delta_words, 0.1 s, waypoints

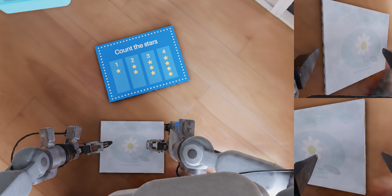R 43 1384 92, -32 94 14, 95 32 -2, 94. L -155 1371 94, 60 76 25, 79 -62 -1, 91. Camera 1438, 0 98 18, 100 0 0

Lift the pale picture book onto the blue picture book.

R left 4 down 6 tipleft 1 close 2 L right 4 down 6 tipaway 0 open 1
